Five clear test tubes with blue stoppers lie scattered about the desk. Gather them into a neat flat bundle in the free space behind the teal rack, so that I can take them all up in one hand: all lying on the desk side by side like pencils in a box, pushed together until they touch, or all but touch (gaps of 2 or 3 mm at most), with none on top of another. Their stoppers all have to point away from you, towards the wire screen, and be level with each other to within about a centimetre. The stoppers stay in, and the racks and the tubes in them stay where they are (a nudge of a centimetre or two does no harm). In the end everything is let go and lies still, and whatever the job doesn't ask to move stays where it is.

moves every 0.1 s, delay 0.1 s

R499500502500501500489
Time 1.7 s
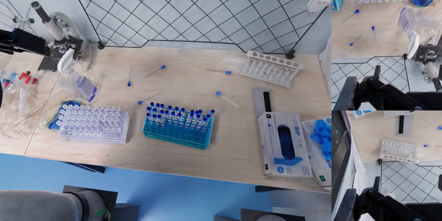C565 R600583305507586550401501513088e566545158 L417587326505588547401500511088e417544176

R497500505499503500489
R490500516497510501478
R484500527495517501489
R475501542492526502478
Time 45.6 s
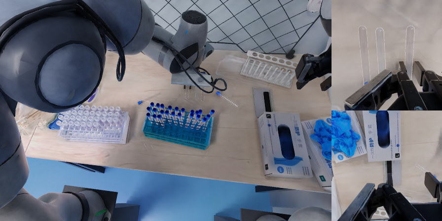C565 R585612311500600500401500511054e547523200 L514682360500600500401500511020e453544289

L497462498500501500500
L483465492499512500511
L470471487499523500511
L447481479499541500522
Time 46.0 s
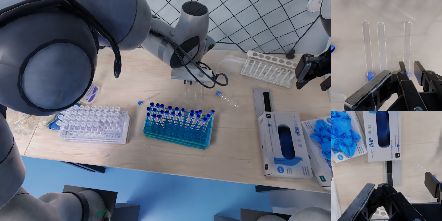C565 R585612311500600500401500511054e547523200 L513675361500600501402500519031e450540287

L428487472499554501512
L420490469500560500523
L420490468500560501512
L434489470501550501511
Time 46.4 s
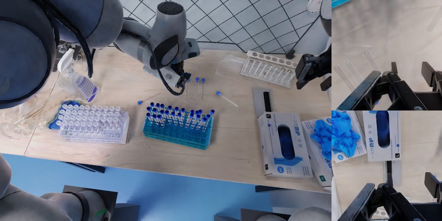C565 R585612311500600500401500511054e547523200 L493675357501600498426502567055e441534284

L449489474502540501500
L469494480502527501500
L483499484502517502500
L492499488502510502500
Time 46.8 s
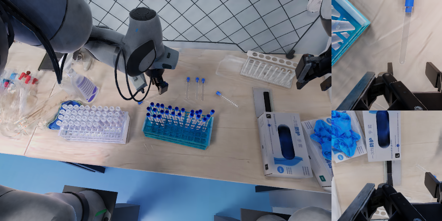C565 R585612311500600500401500511054e547523200 L481675352501600498450502586055e435530281

L496497492502507502500
L496495494502506502500
L495495496502505502500
L495495496502505502500
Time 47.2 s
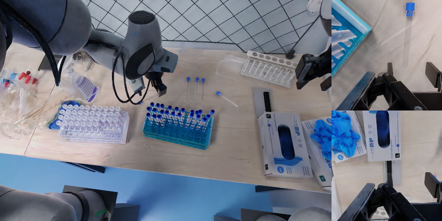C565 R585612311500600500401500511054e547523200 L481675351501600498452502588055e434530281

L495495496502505502500
L495495496502505502500
L495495496502504502500
L495495496502504502500
L495495496502504502500
L495495496502504502500
L495495496502504502500
L495495496501503502500
L495494496
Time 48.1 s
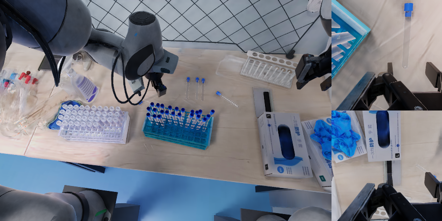C565 R585612311500600500401500511054e547523200 L481675351500600499454501589055e434530280

L496494497
L496495498
L496497498
L497497499
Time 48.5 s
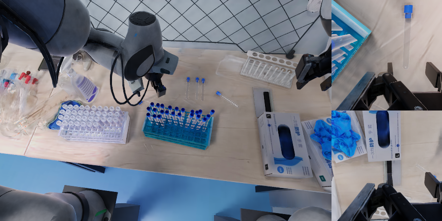C565 R585612311500600500401500511054e547523200 L481675351500600500455500589055e434529279

L497498499
L498498499
L498498499
L498498499
L498498499
L498498499
L498498499
L499499499
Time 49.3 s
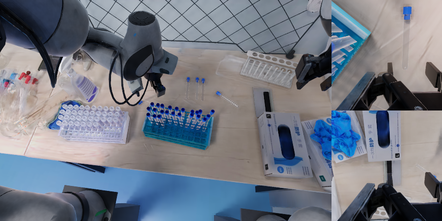C565 R585612311500600500401500511054e547523200 L480674350500600500455500589055e434529279

hold
hold
hold
hold
L501503500500500500483
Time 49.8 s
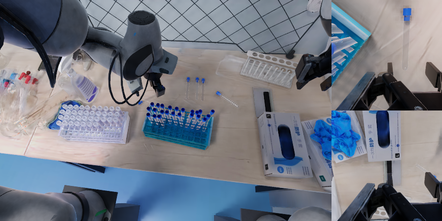C565 R585612311500600500401500511054e547523200 L480674350500600500455500589055e434529279

L501506501500500500483
L501508502500500500485
L502511503
L503513504
